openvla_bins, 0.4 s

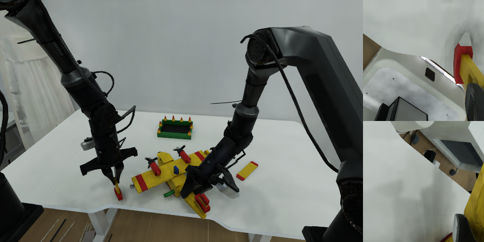R 20 213 547, -62 78 8, -62 -42 -66, 30. L -192 166 545, -1 86 51, 84 -27 47, 7. Camera 511, 0 -85 -52

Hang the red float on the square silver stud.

128 128 128 128 128 128 0 137 135 119 128 134 132 0
